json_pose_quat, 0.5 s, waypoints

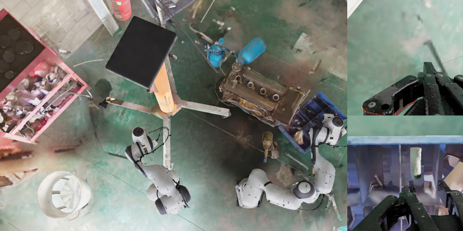R 411 -804 178, -1 0 -100, -65 76 1, 37. L 268 488 278, -17 15 -97, -71 66 23, 0. Camera 1 7 2567, 21 10 -97, 2 -99 -10
{"right": {"position": [0.411, -0.804, 0.178], "rotation": [0.004, 0.346, -0.938, -0.002], "gripper": 0.037}, "left": {"position": [0.268, 0.488, 0.278], "rotation": [0.049, 0.398, -0.910, -0.105], "gripper": 0.000}}

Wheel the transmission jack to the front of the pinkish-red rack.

{"left": {"position": [0.310, 0.313, 0.200], "rotation": [0.103, 0.286, -0.933, -0.191]}}
